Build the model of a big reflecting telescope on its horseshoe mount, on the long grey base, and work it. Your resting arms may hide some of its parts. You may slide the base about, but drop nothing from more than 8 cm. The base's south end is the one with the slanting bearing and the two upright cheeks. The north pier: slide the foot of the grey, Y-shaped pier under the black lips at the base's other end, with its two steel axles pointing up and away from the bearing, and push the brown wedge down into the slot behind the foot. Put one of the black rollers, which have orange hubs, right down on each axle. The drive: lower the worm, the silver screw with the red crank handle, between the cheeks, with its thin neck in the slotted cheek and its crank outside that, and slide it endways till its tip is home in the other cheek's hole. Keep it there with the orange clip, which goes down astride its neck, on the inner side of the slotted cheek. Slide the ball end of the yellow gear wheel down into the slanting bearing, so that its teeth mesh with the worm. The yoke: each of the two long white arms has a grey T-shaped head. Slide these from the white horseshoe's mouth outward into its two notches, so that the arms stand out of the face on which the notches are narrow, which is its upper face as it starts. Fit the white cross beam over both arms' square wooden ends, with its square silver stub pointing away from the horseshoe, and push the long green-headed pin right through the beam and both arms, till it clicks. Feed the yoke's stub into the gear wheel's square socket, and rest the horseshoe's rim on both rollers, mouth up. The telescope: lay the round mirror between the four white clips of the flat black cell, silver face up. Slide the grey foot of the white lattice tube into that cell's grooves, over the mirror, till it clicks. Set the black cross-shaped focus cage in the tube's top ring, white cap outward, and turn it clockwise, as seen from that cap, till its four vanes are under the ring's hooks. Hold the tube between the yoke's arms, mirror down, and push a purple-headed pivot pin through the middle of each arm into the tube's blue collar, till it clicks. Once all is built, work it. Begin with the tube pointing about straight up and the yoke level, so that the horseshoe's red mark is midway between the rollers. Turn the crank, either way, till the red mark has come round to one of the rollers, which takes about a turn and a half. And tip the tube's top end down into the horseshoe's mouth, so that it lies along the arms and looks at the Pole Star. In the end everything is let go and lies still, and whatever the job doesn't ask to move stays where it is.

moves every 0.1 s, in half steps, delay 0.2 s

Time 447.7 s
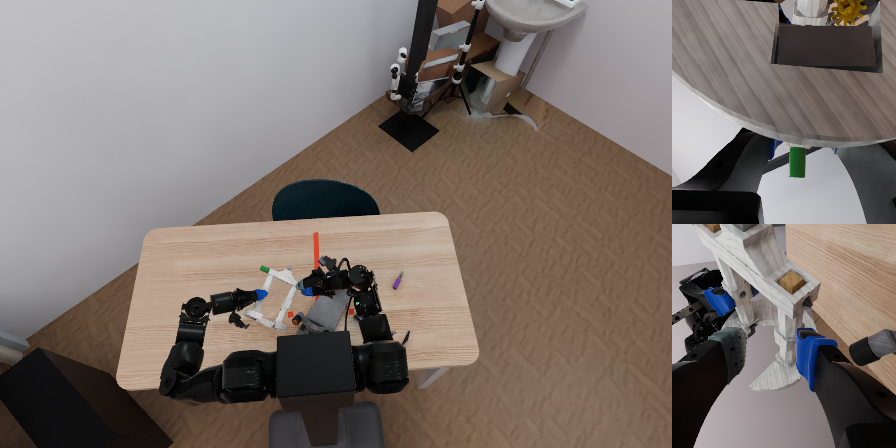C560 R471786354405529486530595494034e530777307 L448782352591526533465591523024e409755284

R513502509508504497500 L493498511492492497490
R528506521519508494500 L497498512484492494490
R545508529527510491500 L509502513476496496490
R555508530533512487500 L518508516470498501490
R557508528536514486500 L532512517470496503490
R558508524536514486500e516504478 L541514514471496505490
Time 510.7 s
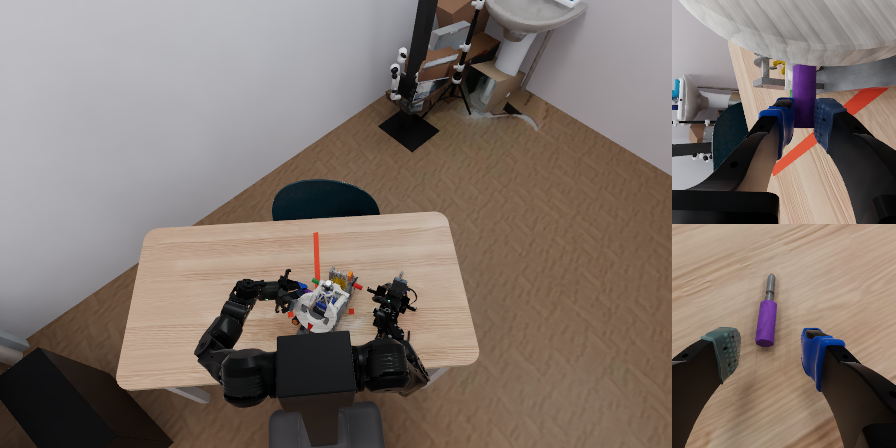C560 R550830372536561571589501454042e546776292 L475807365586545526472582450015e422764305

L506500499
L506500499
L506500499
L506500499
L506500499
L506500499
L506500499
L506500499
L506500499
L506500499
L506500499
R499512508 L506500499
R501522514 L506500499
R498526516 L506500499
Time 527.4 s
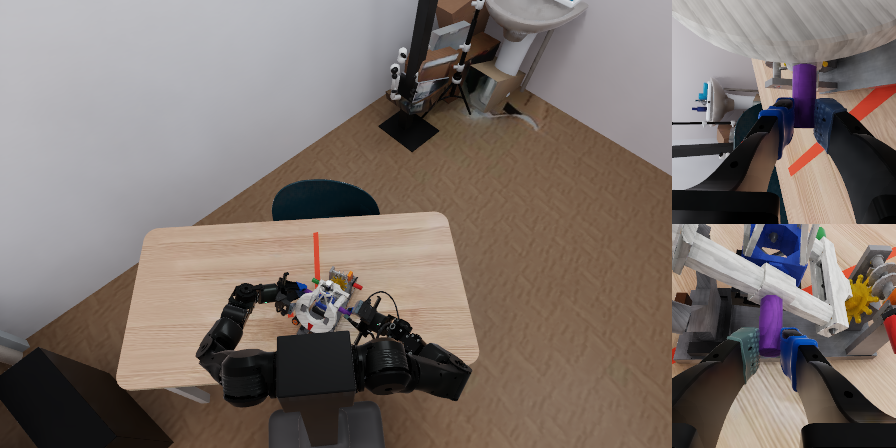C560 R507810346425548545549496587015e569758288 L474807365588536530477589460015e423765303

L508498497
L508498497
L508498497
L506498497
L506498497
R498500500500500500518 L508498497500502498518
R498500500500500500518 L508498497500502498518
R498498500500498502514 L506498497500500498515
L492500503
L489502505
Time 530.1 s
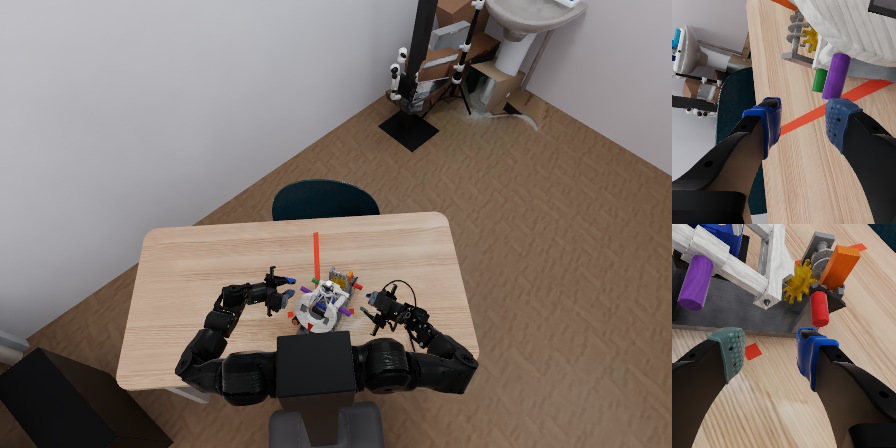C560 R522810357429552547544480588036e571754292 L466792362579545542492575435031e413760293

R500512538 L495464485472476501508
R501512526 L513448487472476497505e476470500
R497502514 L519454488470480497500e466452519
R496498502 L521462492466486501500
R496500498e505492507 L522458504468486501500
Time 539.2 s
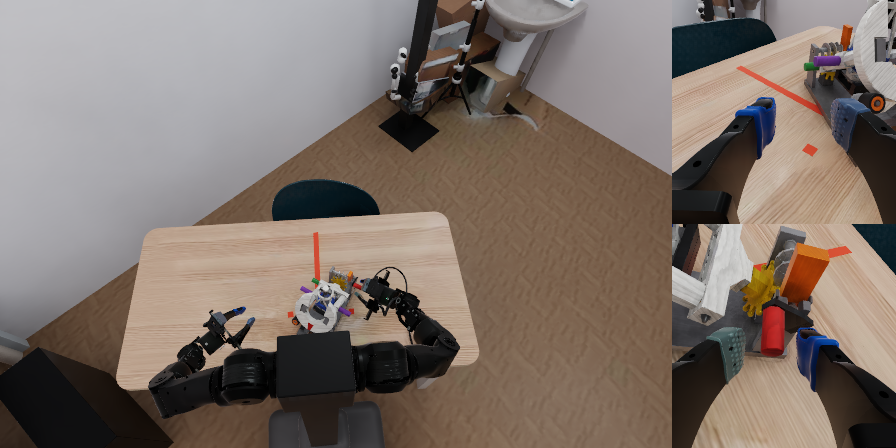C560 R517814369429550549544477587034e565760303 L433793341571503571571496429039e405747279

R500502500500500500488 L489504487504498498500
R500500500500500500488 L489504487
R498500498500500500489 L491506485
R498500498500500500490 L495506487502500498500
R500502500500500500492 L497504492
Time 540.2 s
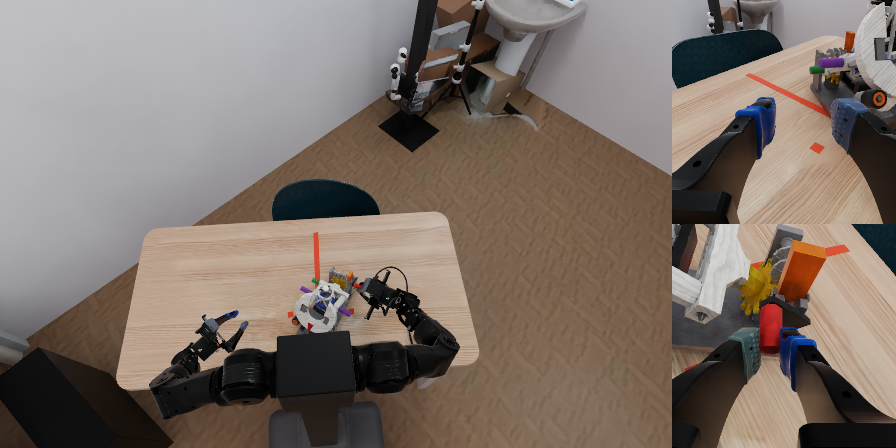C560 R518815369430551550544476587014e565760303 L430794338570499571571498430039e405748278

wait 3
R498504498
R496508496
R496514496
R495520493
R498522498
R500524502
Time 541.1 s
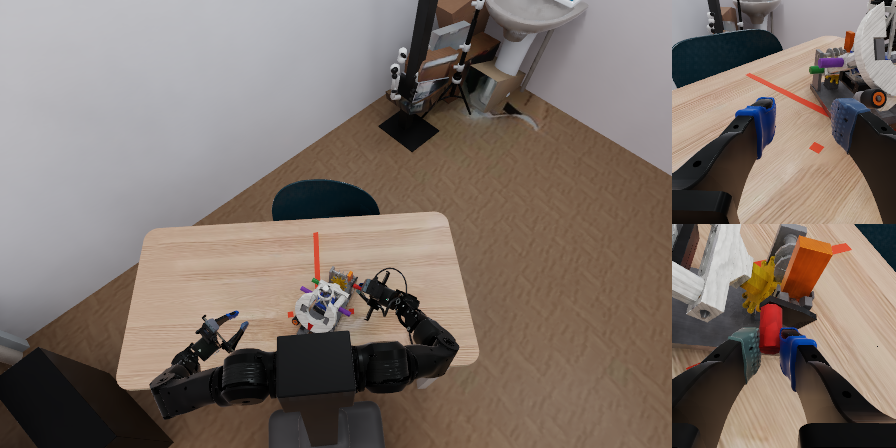C560 R517816368430551550544476587014e564761303 L430794338570499571571498430039e405748278

R503522506
R503520512
R506516517
R508512519
R508506521
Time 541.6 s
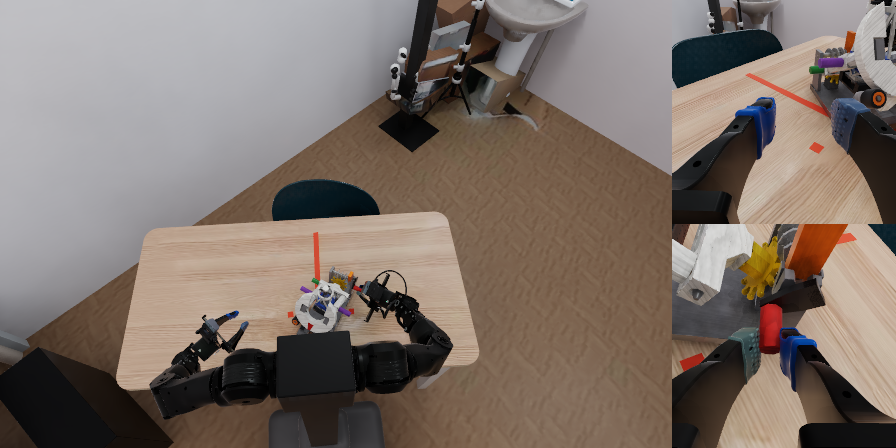C560 R518821370430550550545476586014e561763305 L430794338570499571571498430039e405748278

R510502523
R510496523
R510492521
R507492515
R505488513
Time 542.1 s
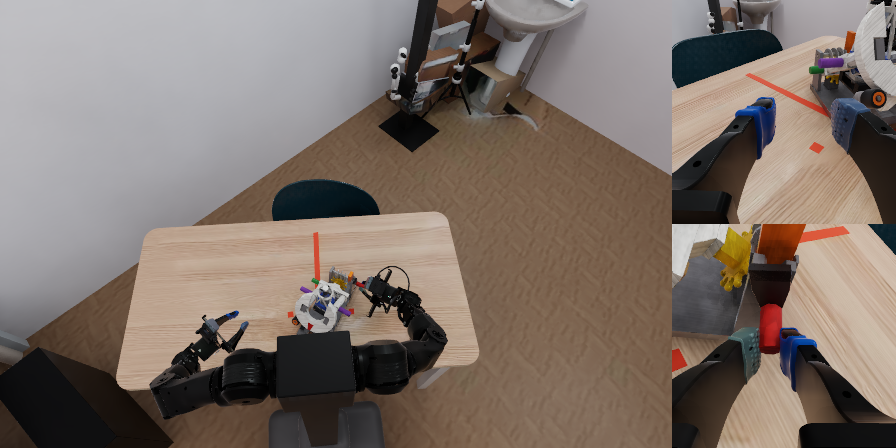C560 R520822374430551550545477586014e559764309 L430794338570499571571498430039e405748278

R505484513
R507482513
R503478512
R501480510
R499486506e507490507
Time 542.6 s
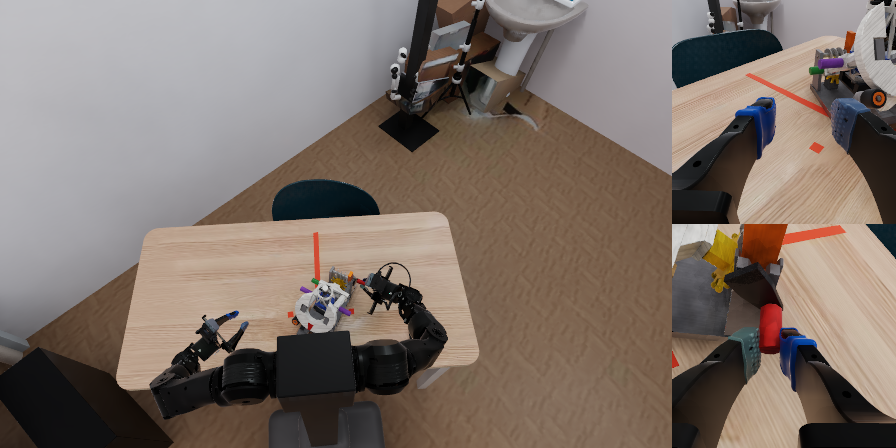C560 R521820376430552549544477587014e559763310 L430794338570499571571498430039e405748278

R498490504e505490509
R498492504
R498492504
R498492502
R498492502
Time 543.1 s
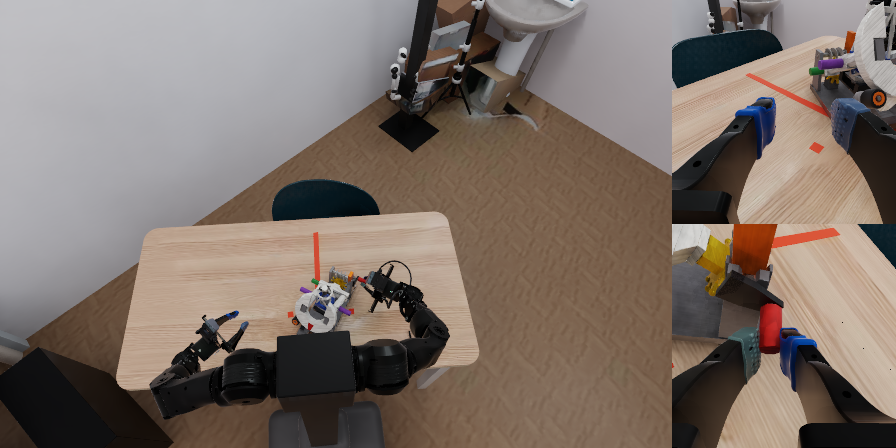C560 R522819376430552550544477586014e560762310 L430794338570499571571498430039e405748278

R498494502
R496496502
R498496502
R498496502
R500496502
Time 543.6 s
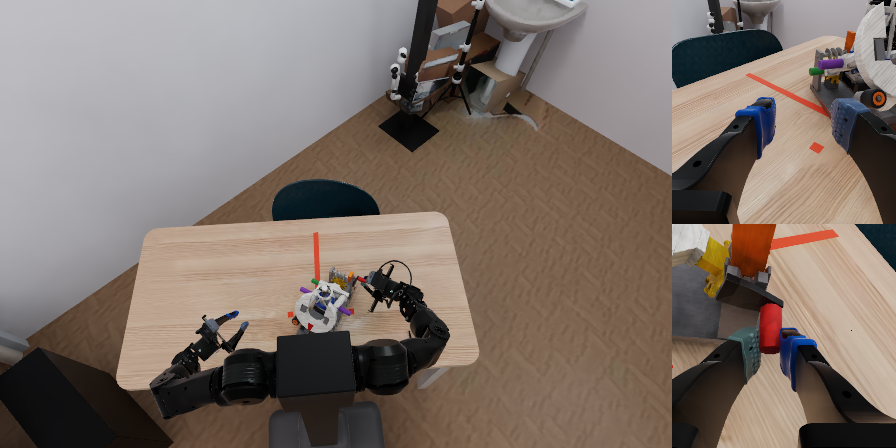C560 R522819376430551550545476586014e560762311 L430794338570499571571498430039e405748278

R500496502
R500496502
R500496502
R500496502
hold
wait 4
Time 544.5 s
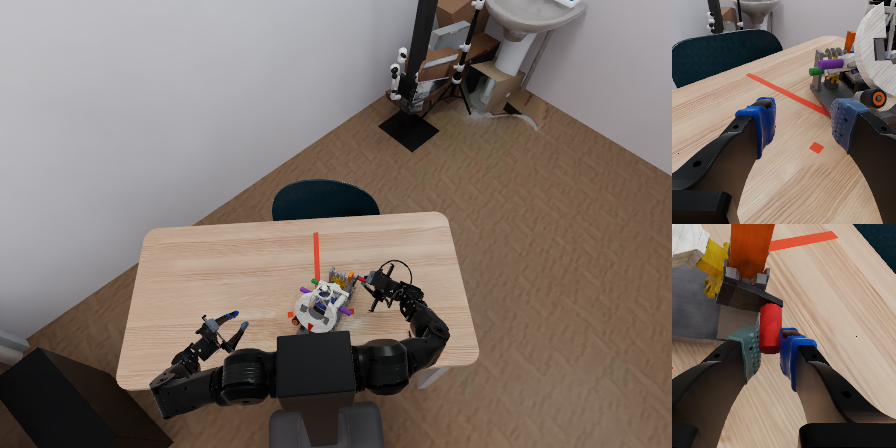C560 R522818376430551550544476586014e561761310 L430794338570499571571498430039e405748278

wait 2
R498494500
R500490500
R496486498
R497484494
R495482489
R493484487
R492488483
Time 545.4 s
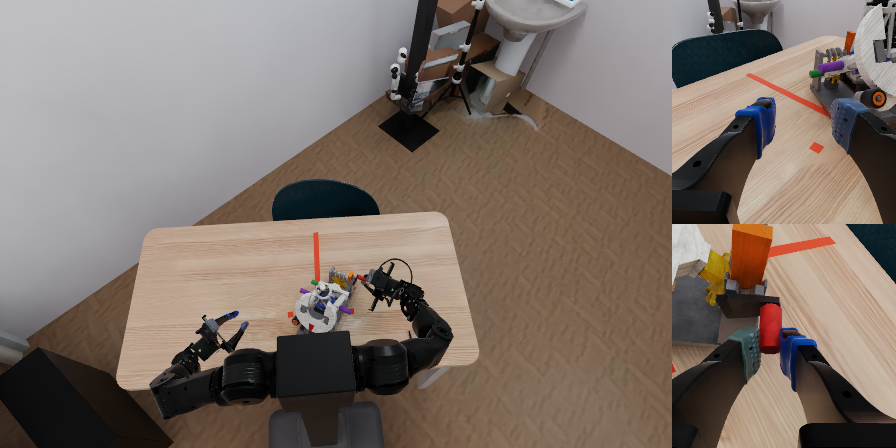C560 R521815376430551550544476587014e562760309 L430794338570499571571498430039e405748278

R492492481
R490496477
R488500477
R488508477
R488512477
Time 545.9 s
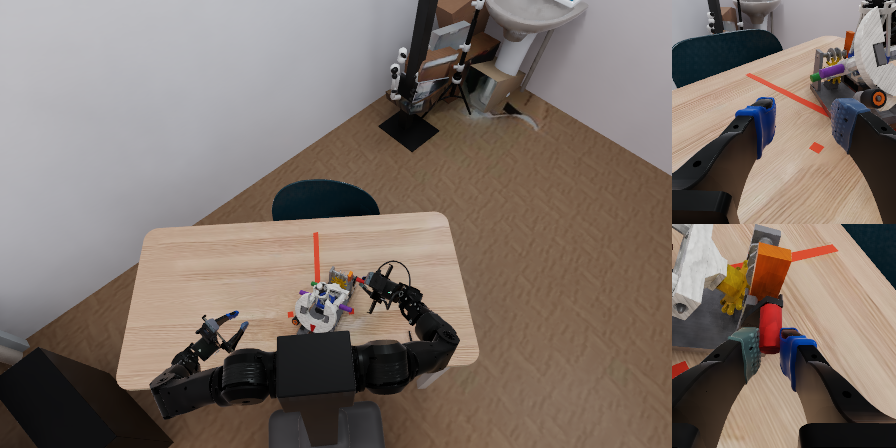C560 R520813373430551551545475586014e565759306 L430794338570499571571498430039e405748278

R490518477e502500498
R488524477
R492530481
R493530489
R496530496
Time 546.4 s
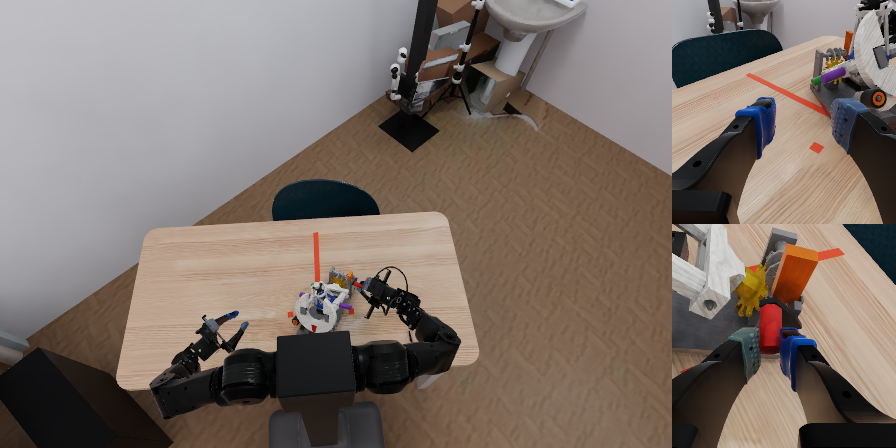C560 R518815369429549550545476586014e565759305 L430794338570499571571498430039e405748278

R500530502
R503526508
R507522511
R508518517
R510514519
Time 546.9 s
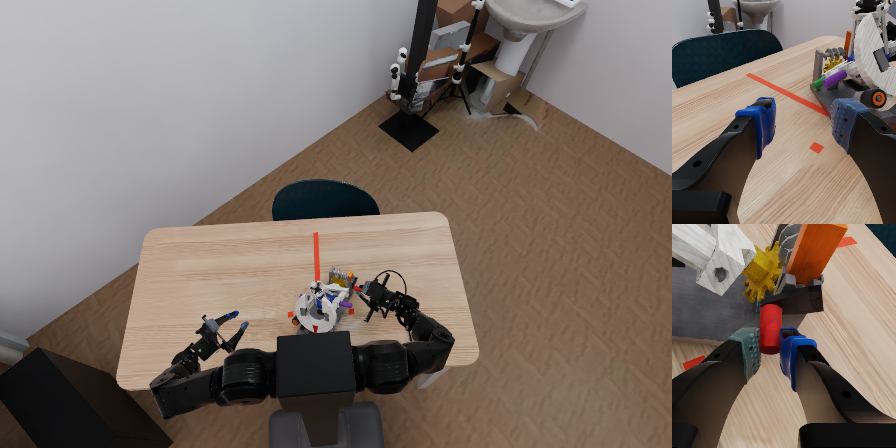C560 R518820369429550549544477587014e562761307 L430794338570499571571498430039e405748278

R510508521
R512502523
R512496521
R512492523
R510484521
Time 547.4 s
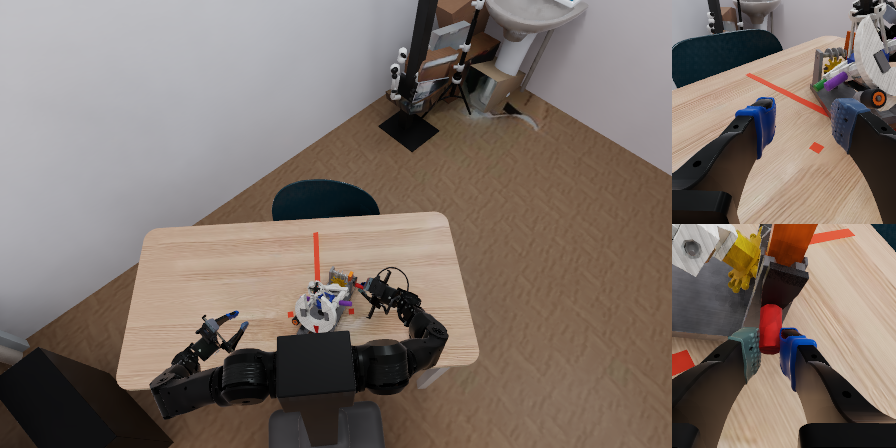C560 R520822373429551549544478587014e560762310 L430794338570499571571498430039e405748278

R508480519
R505476515
R503472510
R498474500
R497478494
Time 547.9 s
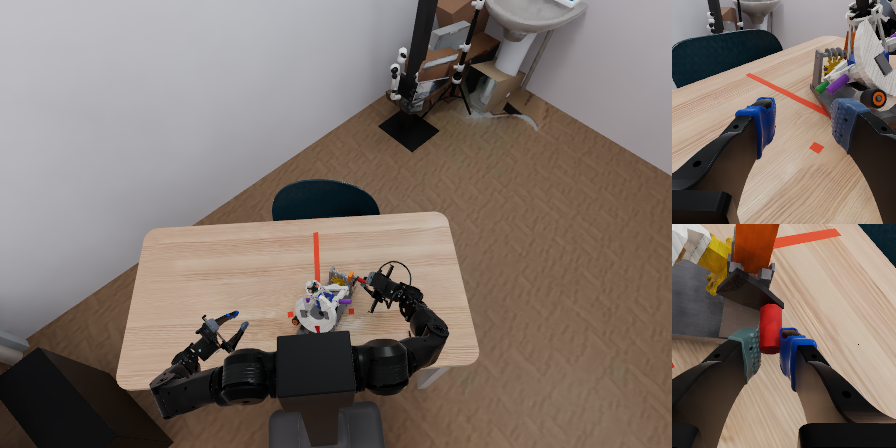C560 R522818377430551550545476586014e561761311 L430794338570499571571498430039e405748278

R495480489
R493484485
R492490481
R492494479
R494498483
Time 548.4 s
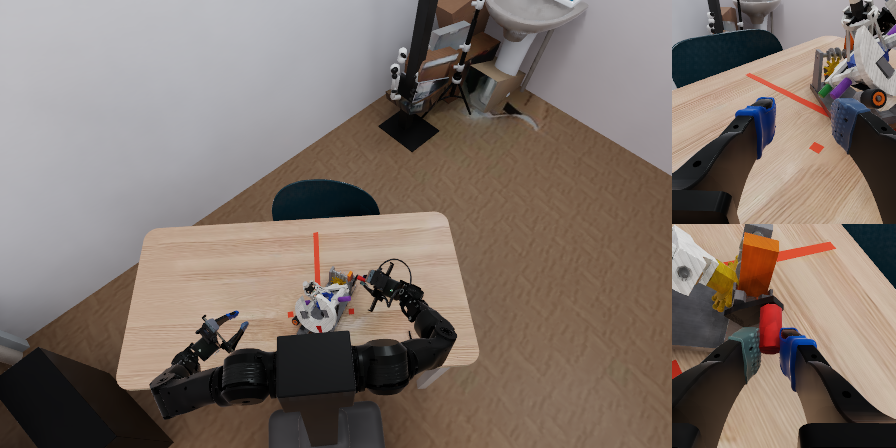C560 R521813375430551550544476586014e564758309 L430794338570499571571498430039e405748278

R493502485
R493504485
R492504483
R492508483e506494499
R492510483
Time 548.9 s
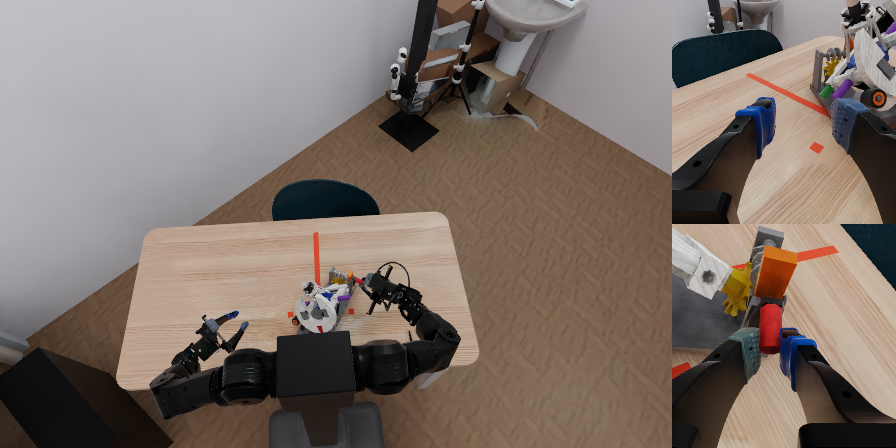C560 R519813372430551551545476586014e566758307 L430794338570499571571498430039e405748278

R495510485
R495510487
R497510490
R497508492
R497508492
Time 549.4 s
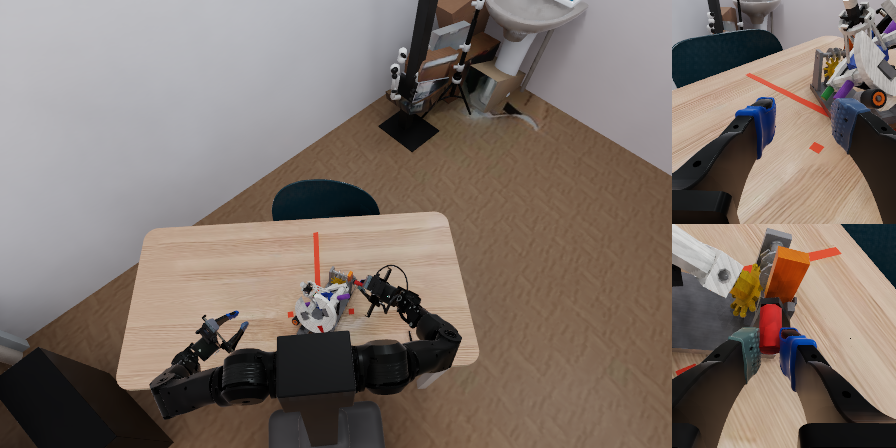C560 R518813371430550551545475586014e566757306 L430794338570499571571498430039e405748278

R497508492
R497508492
R497508492
R497508492
R497508492
R498504496
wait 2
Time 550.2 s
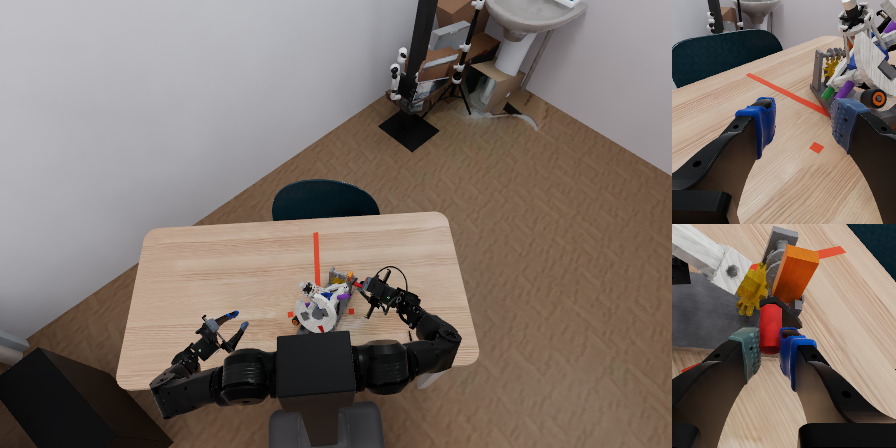C560 R518814370430550550545476586014e566757306 L430794338570499571571498430039e405748278

hold
R500500502500500500518
R500500502500500500518
R502500502500500500512
hold
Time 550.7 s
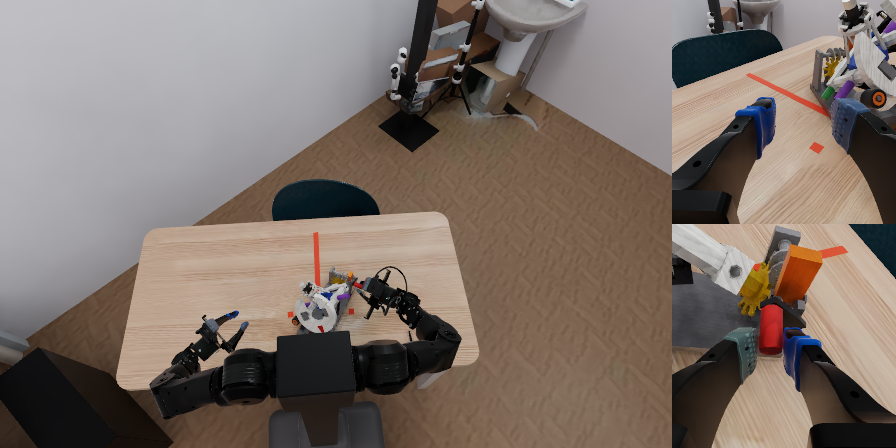C560 R518814369429550550544477586029e566757306 L430794338570499571571498430039e405748278

hold
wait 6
R513488491
R526478481
R512448485494496495500
R488422497487492491500
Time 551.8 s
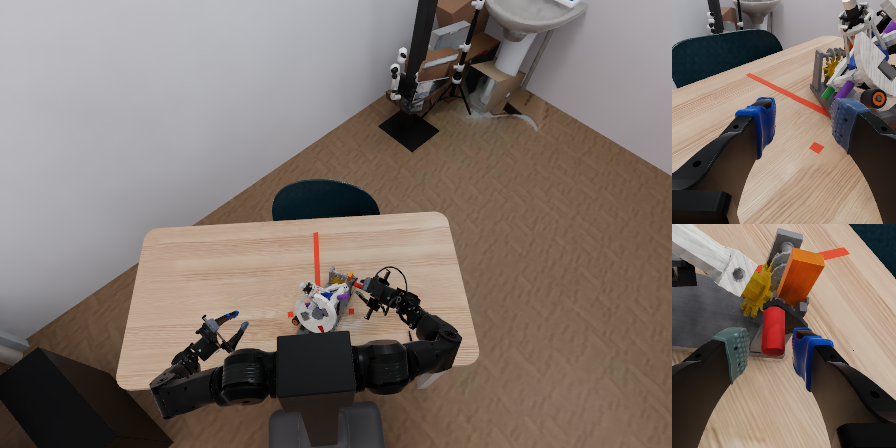C560 R519812368429550549544477587030e568755306 L430794338570499571571498430039e405748278

R457394508485486488506
R445386510485486486506
R421396506485482486500
R405410500483480486500
R402432496485480492500
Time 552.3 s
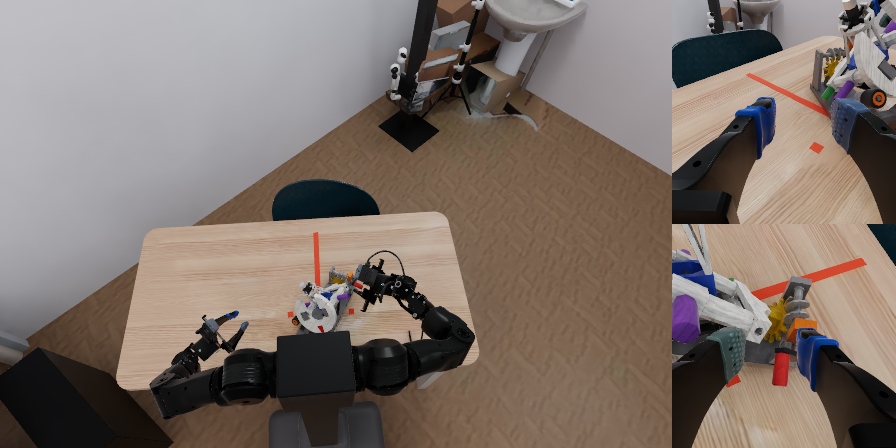C560 R510794367433567532534489593036e570749309 L430794338570499571571498430039e405748278

R406444490486480497500
R419460486484480496500
R427468485486482497500
R439476484488484497500e465490547
R451484483488488497500e472488537
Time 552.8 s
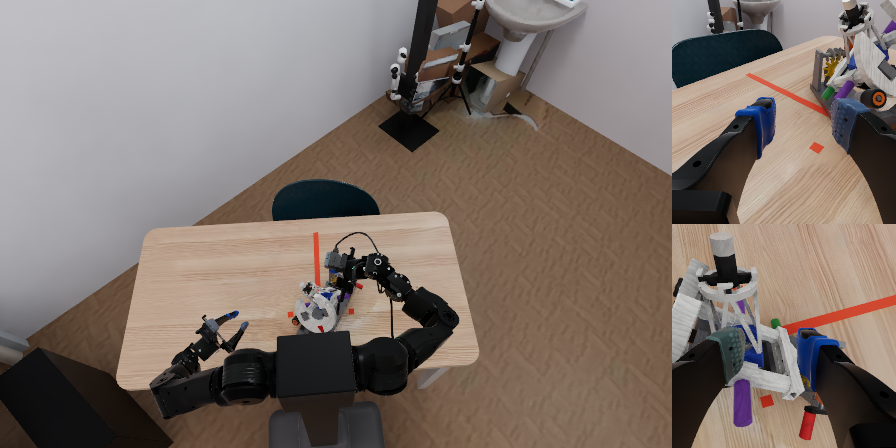C560 R491783364435575511520503598036e563750320 L430794338570499571571498430039e405748278

R465488490492490497500
R474490495496494498500
R479496492496496500500
R481502490496496500500
R483506492
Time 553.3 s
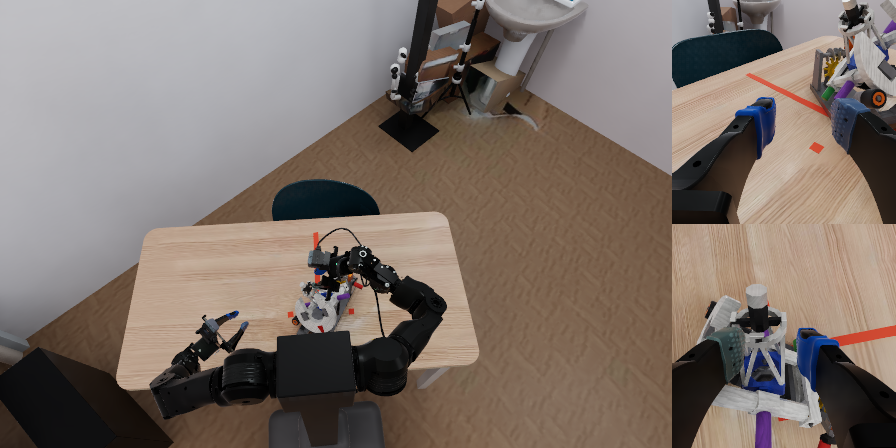C560 R483780361436577501513509599036e557749327 L430794338570499571571498430039e405748278

R485504492496498500500
R485504492
R485504492496498500500
R487504493
R492502495
